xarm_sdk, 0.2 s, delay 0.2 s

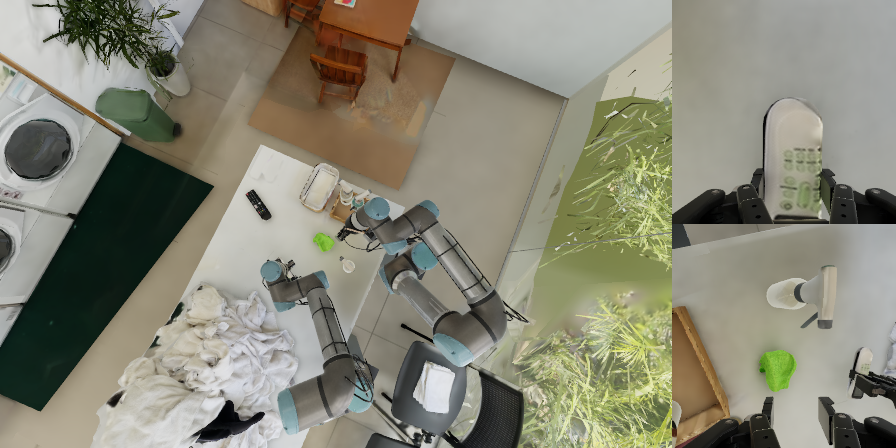R 351 -224 254, 26 31 -91, 24 90 38, 44. L 513 34 58, 0 1 -100, 44 90 1, 53. Camera 300 -69 1551, 7 -14 -99, -89 -46 0
right.set_servo_cartesian([350.7, -223.8, 254.4, 157.6, 9.2, 161.5])
right.set_gripper_position(428)
left.set_servo_cartesian([512.5, 33.8, 57.8, 179.7, -0.3, 154.2])
left.set_gripper_position(516)

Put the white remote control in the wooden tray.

right.set_servo_cartesian([350.5, -223.7, 254.3, 157.6, 9.2, 161.5])
right.set_gripper_position(423)
left.set_servo_cartesian([513.1, 32.4, 109.2, 179.7, 0.1, 154.2])
left.set_gripper_position(129)
